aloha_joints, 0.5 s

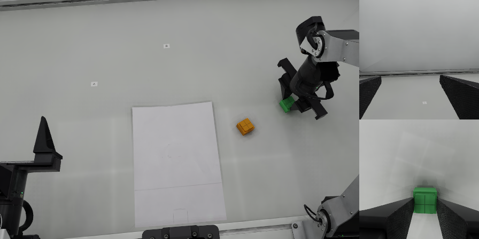R joints -3 109 63 -44 1 68, 321 -312 21, 0 0 -100, -94 -34 0, 31. L joints -2 0 1 1 2 0, 239 281 212, 100 -7 3, -7 -100 1, 88. Camera 12 6 704, 39 -4 -92, -9 -100 0
[-0.037, 0.005, 0.023, 0.011, 0.030, -0.008, 1.00, -0.060, 1.900, 1.106, -0.775, 0.009, 1.180, 0.36]

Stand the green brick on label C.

[-0.037, 0.005, 0.023, 0.011, 0.030, -0.008, 1.00, -0.067, 1.907, 1.093, -0.750, 0.009, 1.172, 0.60]
